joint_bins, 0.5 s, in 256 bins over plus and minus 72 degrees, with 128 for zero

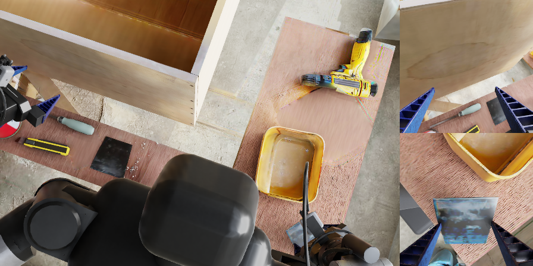R joints 47 -65 -10 -141 -61 52 -122, 144 -302 52, 24 31 -92, 80 -60 1, 86. L joints 66 50 69 -130 126 52 135, 241 415 313, 75 -31 -58, -36 -93 3, 103. Camera 37 -37 1374, 20 7 -98, 34 -94 0

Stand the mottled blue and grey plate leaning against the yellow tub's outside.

146 160 135 127 128 94 118 173 128 128 128 128 128 128 128 255
